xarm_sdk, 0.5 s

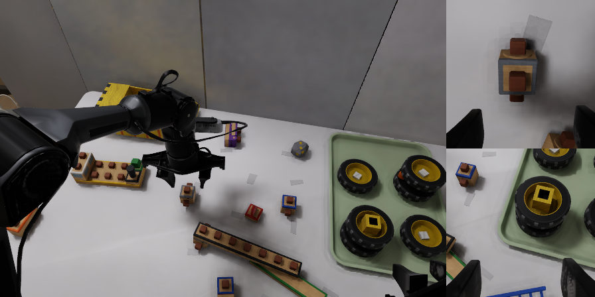R 196 -242 215, 67 22 -70, 31 -95 0, 51. L 346 154 85, -1 -2 -100, 17 -98 2, 57. Camera -20 -9 693, 61 14 -78, 22 -97 0
right.set_servo_cartesian([196.3, -241.9, 215.0, 180.0, -45.3, 18.3])
right.set_gripper_position(431)
left.set_servo_cartesian([345.5, 153.8, 85.3, 178.9, 0.6, 10.0])
left.set_gripper_position(486)

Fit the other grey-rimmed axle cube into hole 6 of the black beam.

right.set_servo_cartesian([196.4, -241.9, 215.2, 179.9, -45.2, 18.4])
right.set_gripper_position(430)
left.set_servo_cartesian([352.0, 158.5, 76.7, 179.6, -0.3, 6.7])
left.set_gripper_position(492)
